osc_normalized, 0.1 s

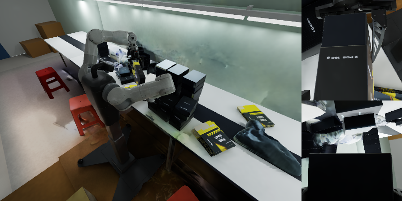R 386 45 234, 40 89 -22, -88 44 17, 53. L 417 110 369, -19 -41 -89, -90 44 -1, 79. Camera -295 -755 974, 52 52 -67, 69 -72 -1

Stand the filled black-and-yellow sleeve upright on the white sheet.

[0.013, -0.007, -0.004, -0.034, -0.079, -0.011, 0.68, 0.005, 0.010, -0.074, 0.000, 0.000, 0.000, -0.99]
